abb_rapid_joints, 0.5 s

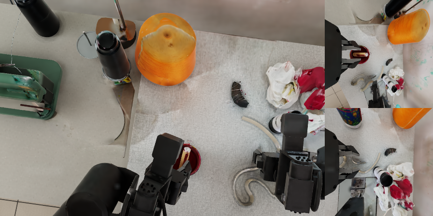R joints 4 -45 15 -127 -111 57 -78, 302 -210 86, 31 3 -95, 5 -100 -1, 41. L joints 9 19 -30 -139 86 64 79, 250 8 130, 46 -28 -84, -25 -95 18, 29. Camera 211 39 970, 20 3 -98, 13 -99 0
T_ROB_R: MoveAbsJ [3.6,-44.6,15.4,-126.9,-111.0,56.9,-78.3], vmax, fine, tool0;
T_ROB_R: g_MoveTo 40.8;
T_ROB_L: MoveAbsJ [9.1,19.1,-29.7,-139.4,86.0,64.1,79.3], vmax, fine, tool0;
T_ROB_L: g_MoveTo 28.9;

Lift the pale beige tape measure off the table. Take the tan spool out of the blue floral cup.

T_ROB_R: MoveAbsJ [2.7,-45.6,16.9,-126.7,-111.3,55.8,-78.4], vmax, fine, tool0;
T_ROB_R: g_MoveTo 40.1;
T_ROB_L: MoveAbsJ [8.3,19.5,-30.8,-139.0,86.6,63.0,79.9], vmax, fine, tool0;
T_ROB_L: g_MoveTo 28.4;
